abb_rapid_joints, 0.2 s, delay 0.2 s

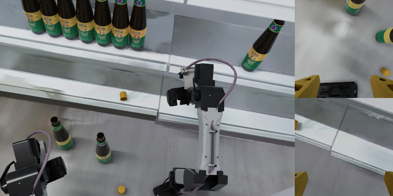R joints -25 73 99 -82 -6 -12, 252 -327 348, 55 -13 -82, -19 -98 3, 94. L joints -2 60 80 -89 4 -3, 182 212 278, 36 -8 -93, 0 -100 9, 61. Camera -130 81 1108, 46 -30 -84, -41 -91 10
T_ROB_R: MoveAbsJ [-25.1,72.5,98.5,-82.0,-6.2,-12.3], vmax, fine, tool0;
T_ROB_R: g_MoveTo 94.0;
T_ROB_L: MoveAbsJ [-1.7,59.7,80.0,-89.3,4.5,-3.2], vmax, fine, tool0;
T_ROB_L: g_MoveTo 60.6;

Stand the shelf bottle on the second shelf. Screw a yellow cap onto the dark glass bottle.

T_ROB_R: MoveAbsJ [-34.8,69.3,101.5,-78.6,-9.5,-14.9], vmax, fine, tool0;
T_ROB_L: MoveAbsJ [-19.2,59.9,71.8,-86.5,-1.2,-28.3], vmax, fine, tool0;
T_ROB_L: g_MoveTo 59.9;
